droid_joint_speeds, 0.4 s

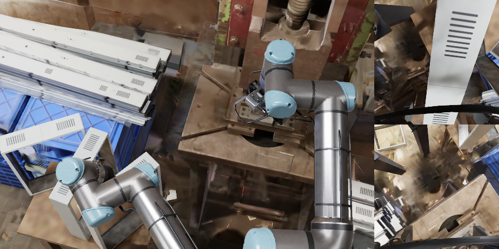R joints 98 -91 72 -73 -90 47, 444 -1 576, 4 0 -100, 61 79 3, 87. L joints 132 -123 123 -100 -116 69, 210 416 414, 41 -22 -89, 48 88 0, 88. Camera -392 69 1784, 53 11 -84, 21 -98 0

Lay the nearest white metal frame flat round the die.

[0.05, 0.10, -0.12, 0.08, 0.03, 0.13, 0.00, 0.12, 0.08, -0.03, 0.06, -0.03, 0.22, 0.00]
